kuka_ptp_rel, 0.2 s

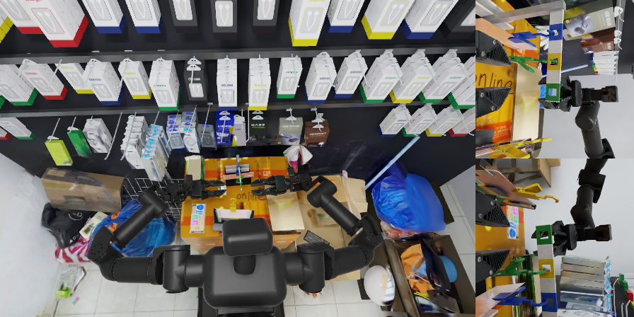R joints -30 -64 43 -110 -58 3 56, 382 -58 148, -7 99 -16, 100 6 -8, 30. L joints -16 73 -30 -124 56 8 -40, 379 87 148, 17 -95 -26, -98 -18 0, 30. Camera -81 25 1275, 48 -1 -88, -1 -100 0

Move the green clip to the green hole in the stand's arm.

R: PTP_REL {A1 -1.16, A2 3.32, A3 0.18, A4 4.00, A5 2.01, A6 -1.03, A7 2.38}
R: GRIP(29.1)
L: GRIP(31.1)
